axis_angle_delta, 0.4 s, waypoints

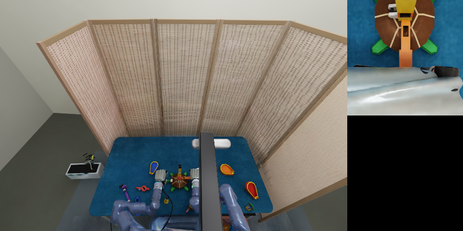R 438 -50 72, -1 27 -96, 100 10 2, 19, tips -32 86 129, -30 128 130, -28 83 92, -42 84 79, -72 97 93. L 415 156 77, 2 -49 -87, 100 2 2, 30, tips 17 81 124, 15 133 127, 15 85 84, 29 85 71, 58 99 87. Camera -56 73 1302, 70 4 -72, 5 -100 0

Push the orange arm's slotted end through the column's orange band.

right position: -0.1 0.7 0.1; rotation: -0.25 -0.83 -0.50 0.5; gripper: 0.0; thumb: 0.0 0.0 0.0
left position: 0.0 0.0 0.0; rotation: -0.62 0.02 -0.79 0.1; gripper: 3.5; thumb: 0.0 0.0 0.0; index: 0.0 0.0 0.0
